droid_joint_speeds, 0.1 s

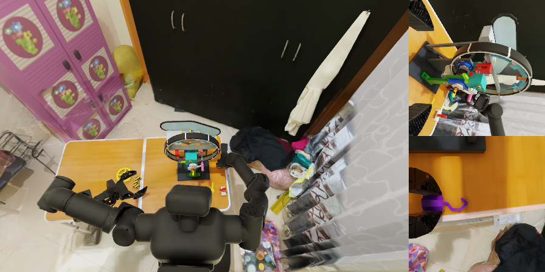R joints -47 -22 57 -54 -87 48 -38, 520 -181 18, 26 0 -97, 0 -100 0, 25. L joints 42 115 -40 -110 50 -71 10, 301 282 325, 63 -73 -28, -76 -65 0, 105. Camera -142 -42 1521, 52 -1 -85, 2 -100 2

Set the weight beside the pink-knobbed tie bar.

[0.02, -0.03, -0.01, -0.07, 0.00, 0.00, -0.04, 1.00, 0.00, 0.00, 0.00, 0.00, 0.00, 0.00, 0.00, 0.00]
